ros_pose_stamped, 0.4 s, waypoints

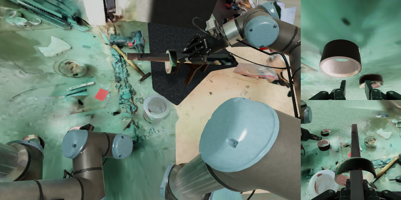R 509 -211 280, 0 71 -71, 100 0 0, 23. L 256 217 51, 28 67 -69, -93 37 -2, 38. Camera 11 5 866, 46 -12 -88, -5 -99 11
right_pose: {position: {x: 0.5092, y: -0.2110, z: 0.2797}, orientation: {x: -0.652, y: -0.654, z: -0.270, w: 0.271}}
right_gripper: {position: 0.0230}
left_pose: {position: {x: 0.2562, y: 0.2173, z: 0.0508}, orientation: {x: -0.519, y: 0.758, z: 0.215, w: 0.331}}
left_gripper: {position: 0.0382}

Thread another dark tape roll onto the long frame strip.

right_pose: {position: {x: 0.5093, y: -0.2109, z: 0.2797}, orientation: {x: -0.652, y: -0.654, z: -0.270, w: 0.271}}
right_gripper: {position: 0.0005}
left_pose: {position: {x: 0.2497, y: 0.2302, z: 0.0475}, orientation: {x: -0.519, y: 0.743, z: 0.241, w: 0.348}}
left_gripper: {position: 0.0378}
